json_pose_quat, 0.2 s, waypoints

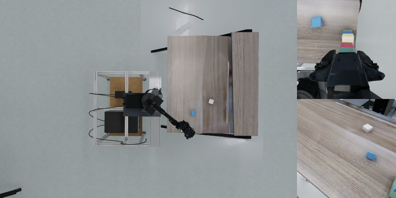R 231 -174 136, -1 0 -100, 3 -100 0, 43. Camera 55 17 1978, -3 0 -100, 100 1 -3
{"arm": {"position": [0.231, -0.174, 0.136], "rotation": [0.001, 1.000, 0.016, -0.003], "gripper": 0.043}}

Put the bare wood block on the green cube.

{"arm": {"position": [0.232, -0.174, 0.148], "gripper": 0.051}}
